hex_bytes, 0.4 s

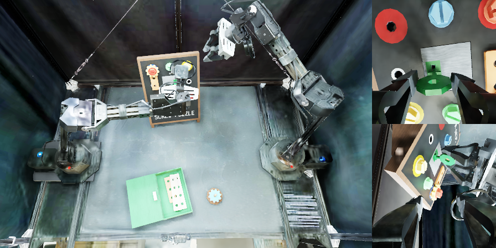R 74 578 566, -54 84 3, -6 -1 -100, 40. L -39 734 540, -10 56 82, -99 -11 -4, 40. Camera 962, 0 90 44, 100 0 0

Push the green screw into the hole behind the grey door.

77E8388D69049585914FD81783279A9B886D7F7FFF
